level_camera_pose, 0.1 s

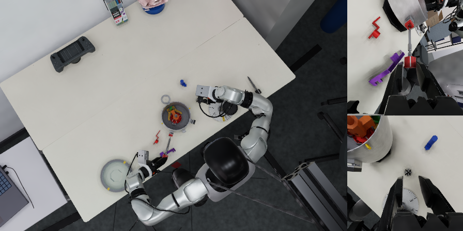R 124 1367 359, -48 87 12, 18 -3 98, 30. L -56 1377 81, 71 45 54, 61 -77 -16, 24. Camera 1440, -1 98 20, 100 1 0
R531842340452587512518497598030 L486844270571545554561423484024

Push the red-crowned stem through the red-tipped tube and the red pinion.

R532844339450586512519498598029 L486844270571545554561423484013
